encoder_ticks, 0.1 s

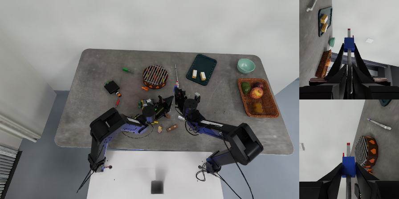R joints 32 84 33 43 16 85, 390 -114 175, 95 25 -20, -15 -19 -97, 24. L joints -52 110 46 67 -5 -103, 335 -89 179, 71 -71 2, 16 19 97, 8. Camera -126 47 979, 49 -1 -87, 1 -100 2
2416,3004,2419,2538,2226,3011,24,1461,3302,2568,2812,1991,871,8

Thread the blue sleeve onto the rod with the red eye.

2416,3003,2420,2537,2226,3012,0,1464,3309,2576,2813,1994,872,0
